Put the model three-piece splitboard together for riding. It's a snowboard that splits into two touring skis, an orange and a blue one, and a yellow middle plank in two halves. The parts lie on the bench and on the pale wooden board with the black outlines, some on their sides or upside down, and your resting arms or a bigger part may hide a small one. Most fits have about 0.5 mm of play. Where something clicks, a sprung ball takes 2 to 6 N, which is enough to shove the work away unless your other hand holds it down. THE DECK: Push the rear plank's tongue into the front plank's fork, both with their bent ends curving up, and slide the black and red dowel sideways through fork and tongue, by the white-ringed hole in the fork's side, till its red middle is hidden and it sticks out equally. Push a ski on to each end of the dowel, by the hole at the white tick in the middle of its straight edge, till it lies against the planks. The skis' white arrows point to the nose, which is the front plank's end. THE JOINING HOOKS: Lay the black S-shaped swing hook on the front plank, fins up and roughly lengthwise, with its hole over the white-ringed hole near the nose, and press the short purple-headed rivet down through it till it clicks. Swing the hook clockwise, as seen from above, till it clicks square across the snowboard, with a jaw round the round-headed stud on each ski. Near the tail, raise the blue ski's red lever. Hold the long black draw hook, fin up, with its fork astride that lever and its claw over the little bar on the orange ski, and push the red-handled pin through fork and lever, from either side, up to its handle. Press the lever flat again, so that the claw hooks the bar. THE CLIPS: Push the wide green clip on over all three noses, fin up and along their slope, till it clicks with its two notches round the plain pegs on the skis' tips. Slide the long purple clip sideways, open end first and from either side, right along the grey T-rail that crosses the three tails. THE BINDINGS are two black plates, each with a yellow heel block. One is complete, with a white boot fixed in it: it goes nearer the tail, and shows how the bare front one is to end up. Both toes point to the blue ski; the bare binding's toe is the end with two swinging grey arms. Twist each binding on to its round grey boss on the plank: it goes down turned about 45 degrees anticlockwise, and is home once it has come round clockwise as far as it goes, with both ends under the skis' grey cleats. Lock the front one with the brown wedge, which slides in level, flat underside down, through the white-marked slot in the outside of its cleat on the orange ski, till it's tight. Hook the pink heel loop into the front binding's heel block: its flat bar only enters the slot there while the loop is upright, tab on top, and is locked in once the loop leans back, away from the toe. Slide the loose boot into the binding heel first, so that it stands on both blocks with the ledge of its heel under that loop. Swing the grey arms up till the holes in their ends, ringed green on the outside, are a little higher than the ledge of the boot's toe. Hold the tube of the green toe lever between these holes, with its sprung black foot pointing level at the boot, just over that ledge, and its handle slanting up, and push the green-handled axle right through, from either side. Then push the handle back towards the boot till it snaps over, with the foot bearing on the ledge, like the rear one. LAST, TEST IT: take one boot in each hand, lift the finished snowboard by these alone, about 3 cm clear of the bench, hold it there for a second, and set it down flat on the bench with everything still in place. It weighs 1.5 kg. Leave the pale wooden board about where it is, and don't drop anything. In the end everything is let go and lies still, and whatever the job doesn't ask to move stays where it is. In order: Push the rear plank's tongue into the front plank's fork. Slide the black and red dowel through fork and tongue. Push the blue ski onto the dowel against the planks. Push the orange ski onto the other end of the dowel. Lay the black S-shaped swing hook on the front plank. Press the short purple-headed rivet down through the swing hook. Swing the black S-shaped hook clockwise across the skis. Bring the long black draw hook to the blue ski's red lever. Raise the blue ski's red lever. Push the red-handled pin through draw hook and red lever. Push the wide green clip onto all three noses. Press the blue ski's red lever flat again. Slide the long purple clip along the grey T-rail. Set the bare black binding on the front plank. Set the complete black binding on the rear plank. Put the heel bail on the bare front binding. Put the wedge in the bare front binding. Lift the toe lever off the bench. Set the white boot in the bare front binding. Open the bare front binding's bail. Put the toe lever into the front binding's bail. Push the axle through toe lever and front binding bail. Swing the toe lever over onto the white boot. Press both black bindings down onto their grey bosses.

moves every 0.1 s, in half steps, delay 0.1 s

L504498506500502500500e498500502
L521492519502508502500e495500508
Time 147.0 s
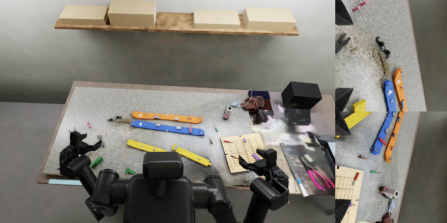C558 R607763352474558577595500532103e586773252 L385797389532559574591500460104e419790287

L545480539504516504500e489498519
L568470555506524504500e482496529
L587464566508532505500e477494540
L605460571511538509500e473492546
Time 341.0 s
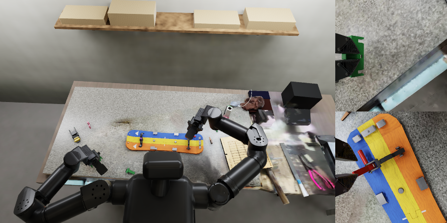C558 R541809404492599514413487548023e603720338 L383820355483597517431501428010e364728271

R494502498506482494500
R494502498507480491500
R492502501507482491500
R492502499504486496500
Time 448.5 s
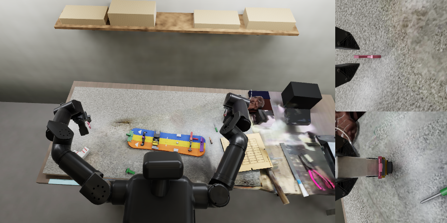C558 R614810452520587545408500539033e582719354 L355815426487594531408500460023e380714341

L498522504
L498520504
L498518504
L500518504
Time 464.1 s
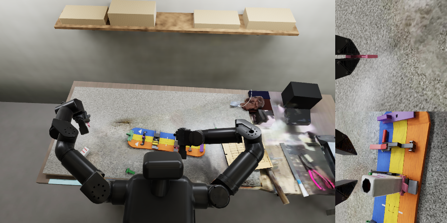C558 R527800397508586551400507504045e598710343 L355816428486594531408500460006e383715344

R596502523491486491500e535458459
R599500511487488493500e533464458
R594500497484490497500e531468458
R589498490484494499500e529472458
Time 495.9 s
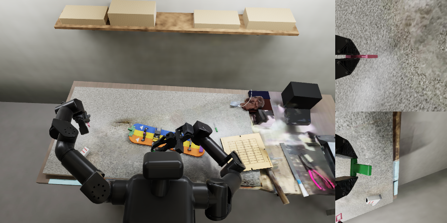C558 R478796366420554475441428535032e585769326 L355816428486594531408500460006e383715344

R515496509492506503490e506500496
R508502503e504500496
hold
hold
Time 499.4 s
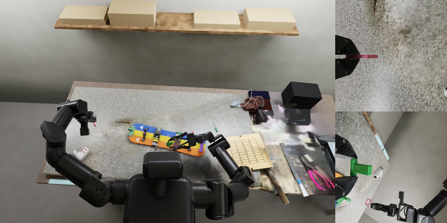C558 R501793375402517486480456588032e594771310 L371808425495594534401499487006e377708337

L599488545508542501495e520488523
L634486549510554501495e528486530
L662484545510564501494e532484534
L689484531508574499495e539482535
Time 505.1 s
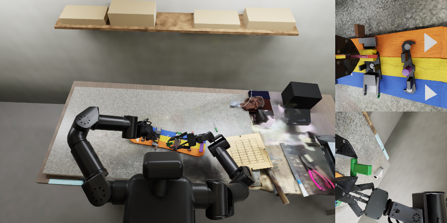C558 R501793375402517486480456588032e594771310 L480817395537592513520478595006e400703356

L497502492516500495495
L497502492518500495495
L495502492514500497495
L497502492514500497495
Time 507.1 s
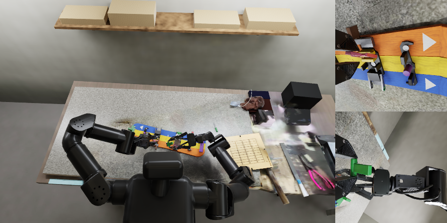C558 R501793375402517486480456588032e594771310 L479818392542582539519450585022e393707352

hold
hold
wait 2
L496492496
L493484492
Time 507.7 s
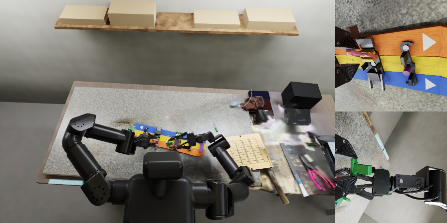C558 R501793375402517486480456588032e594771310 L479818392542582539519450585026e393707352

L489476493
L489476493
L488476495
L487476493
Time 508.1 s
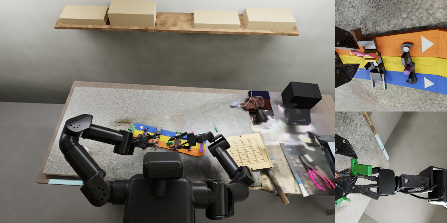C558 R501793375402517486480456588032e594771310 L477813389542582538519450585026e390705350

L492484499
L498494500
hold
hold
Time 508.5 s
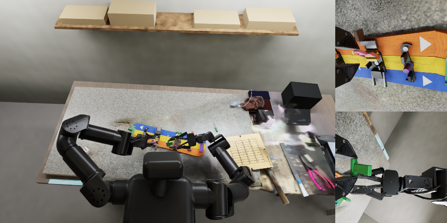C558 R501793375402517486480456588032e594771310 L476812389542582539519450585026e389703348

L481502509496494504500e500496498
L428508529491480519500e498486496
L363506550484464533500e497474492
L325490549477450538500e497464486
L309470526473440538500e495458482
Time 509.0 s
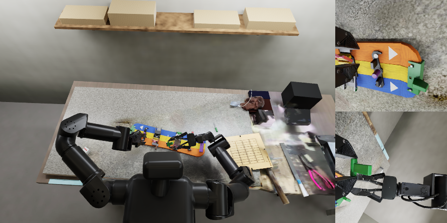C558 R501793375402517486480456588032e594771310 L456815393520592534509463593026e389700347

L325450492468438534500e497458482
L363438468468444524500e497462482
L409438464473454514500e497468482
L452456475484470507500e497480488
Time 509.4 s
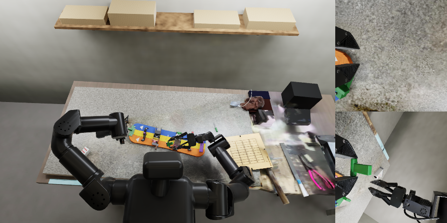C558 R501793375402517486480456588032e594771310 L423807387488599511476487596026e388693344

L486478497496488502500e500490494
L500492504
L500496504
L502498504
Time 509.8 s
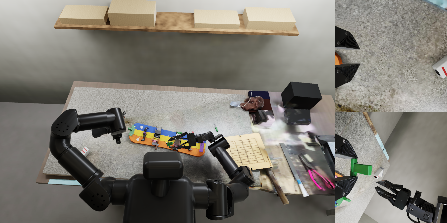C558 R501793375402517486480456588032e594771310 L419803385486599505467490594026e388692343

L502498504
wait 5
L498502500e500500500
L486512501494496500500e504504506
L466524498486488505500e511512515
L450538498483482509500e518520525
L435548493479478510500e522526530
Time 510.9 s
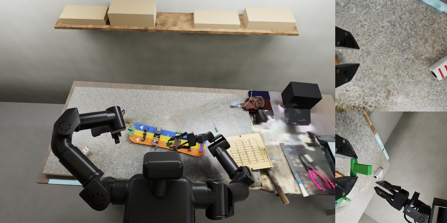C558 R501793375402517486480456588032e594771310 L415805386484599499462495592026e389693345

L421552490475474512500e526532532
L409552488473472516500e533540538
L405550487473470518500e537548539
L401546485473470520500e539552539
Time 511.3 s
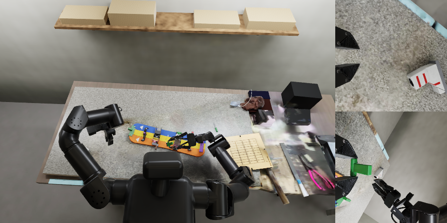C558 R501793375402517486480456588032e594771310 L397816384478594476443508582026e396700352

L399538485477472522500e541558535
L403528487480474524500e540560531
L409516490482474523500e540562527
L421508496486478523500e540562523
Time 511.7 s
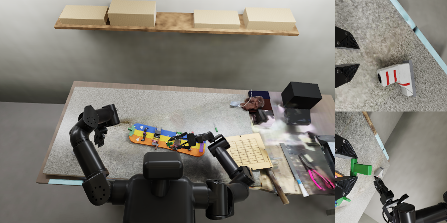C558 R501793375402517486480456588032e594771310 L380820383472587459428510569027e402709358

L432502497489480521500e535558518
L446498500491484519500e533554514
L456494503493488517500e529550510
L470494504495492514500e525542506
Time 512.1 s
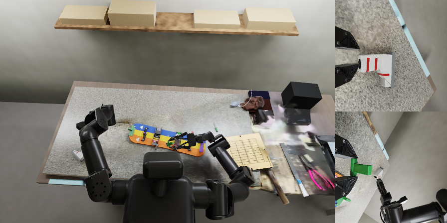C558 R501793375402517486480456588032e594771310 L368819383468580449419504558027e409720361

L480494503497494510500e518532503
L490498501498496506500e510520501
L492500501e504510500
hold
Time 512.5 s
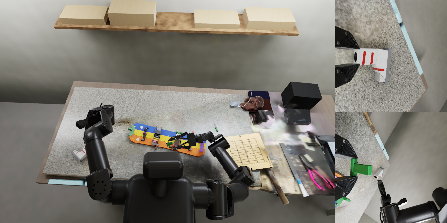C558 R501793375402517486480456588032e594771310 L365818384465577446416500555027e412725362

hold
hold
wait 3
L497510492500500500510
L493520486500500500510
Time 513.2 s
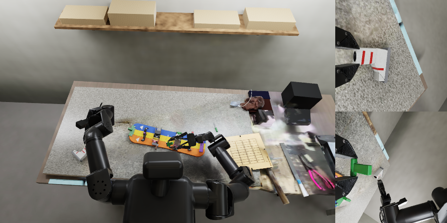C558 R501793375402517486480456588032e594771310 L364818384465577446416500555028e412726362

L495516486500500500508
L493516486500500500513
L493520484500498498511
L495516486500498498508
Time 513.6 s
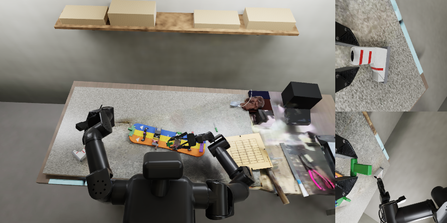C558 R501793375402517486480456588032e594771310 L363822382464577447417499555040e411727361

L493518486500500500511
L493522486500500500509
L495518486498498500507
L493516486
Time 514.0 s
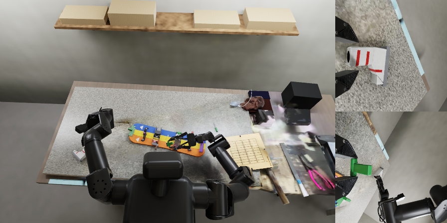C558 R501793375402517486480456588032e594771310 L362825379464576446417500555052e410729361

L491520485
L493516488
L493516486
L493518486
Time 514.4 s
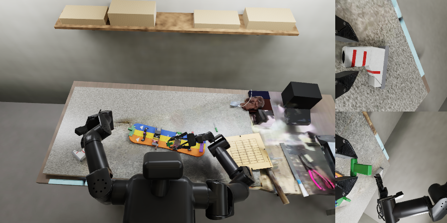C558 R501793375402517486480456588032e594771310 L360828377464576446416500555053e409731360

L493516486
L497510492
L500506496
L498504496
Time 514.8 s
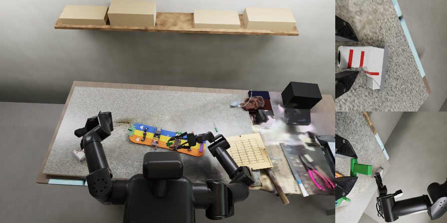C558 R501793375402517486480456588032e594771310 L359830375464576446416500555053e408732359

L498504496
L500504496502500498460
L500502498502500498460
L500498500500498500460
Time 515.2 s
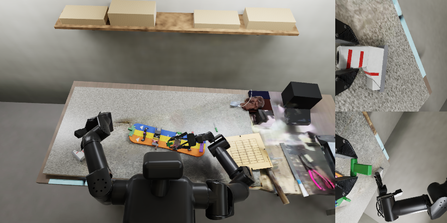C558 R501793375402517486480456588032e594771310 L359831375464576446417500555040e408732359

L500498502500498500460
L498500502500500500460
L498500500500500500460
L498488500
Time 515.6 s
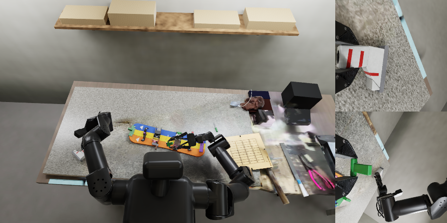C558 R501793375402517486480456588032e594771310 L359831375465577446416500555040e408731359

L498476498
L496468502
L496468502
L498468502
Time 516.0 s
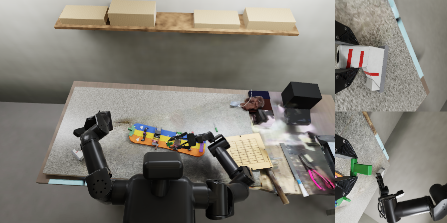C558 R501793375402517486480456588032e594771310 L359827375465576446416501555040e406727359

L496468502
L496468502
L496470500
L496480502
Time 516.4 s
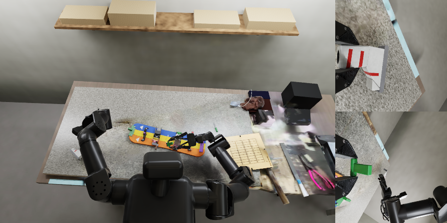C558 R501793375402517486480456588032e594771310 L360822375465576446416501555040e405723359

L496490502
L496496500
L498498498
hold
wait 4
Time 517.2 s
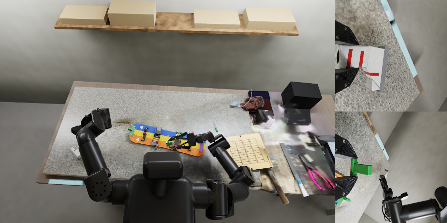C558 R501793375402517486480456588032e594771310 L359820375465576446416500555040e404720359

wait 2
L515498507502502494490e496490498
L558494520504504474490e485466493
L617480540508510449490e471436486
L667450558513516431490e462412475
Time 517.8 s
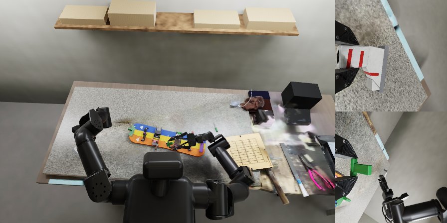C558 R501793375402517486480456588032e594771310 L367820377474581448418510557040e402716358

L697412566516526421490e455402463
L701376558519534422490e454404451
L679360539519538432490e456416447
L640370520518536449490e465436452
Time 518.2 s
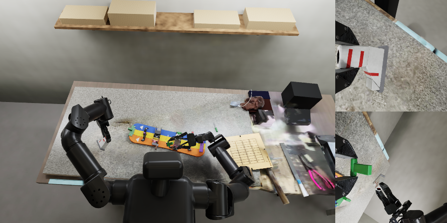C558 R501793375402517486480456588032e594771310 L406802387511589457446542573040e394700351

L583412508514524469490e478460468
L534460504505510488490e491484485
L508490499
hold
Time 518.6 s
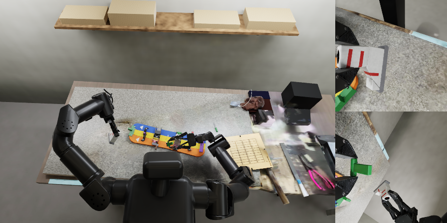C558 R501793375402517486480456588032e594771310 L421788389522589461465545582040e390692345

hold
hold
L514506503502504496490e500506502
L549522515507516483490e501522508
L598540529516526467490e501542516
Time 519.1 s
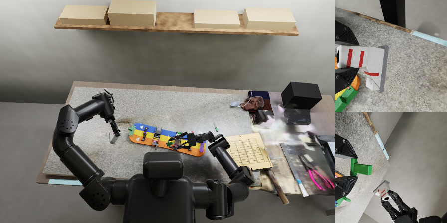C558 R501793375402517486480456588032e594771310 L424789389523589461469545584040e390694346

L641550534521532454490e502560522
L671542530524532444490e502574522
L682526527526528436490e501582518
L674504522524520436490e501582512
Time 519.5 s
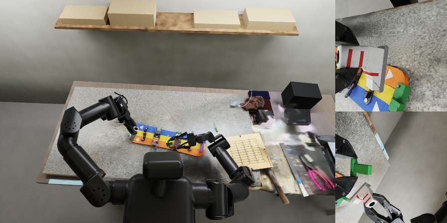C558 R501793375402517486480456588032e594771310 L454795397546584469503533594040e390704349

L646488518522512442490e500574506
L611478512517506453490e498560502
L563484508508500469490e498538500
L524494504503500488490e500518500
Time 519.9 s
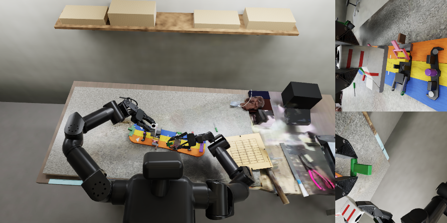C558 R501793375402517486480456588032e594771310 L481792401571566476520514597040e390717351

L504500502
hold
hold
hold
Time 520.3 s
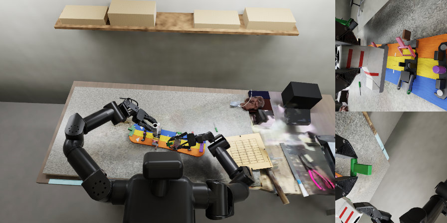C558 R501793375402517486480456588032e594771310 L482792402573564477520512597040e391719351

L502530502e506516506
L502588502e523544512
L504610494496500502490e529552516
L501572486494502504490e519532509
L504522494
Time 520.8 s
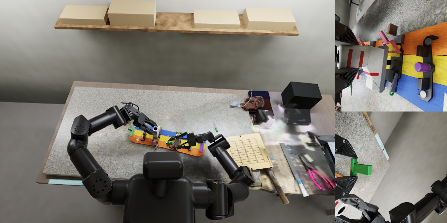C558 R501793375402517486480456588032e594771310 L482805402573564476521513597040e393725352

L504500502
L504498500
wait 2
L502500500
L500502498
L502504498
L502504500
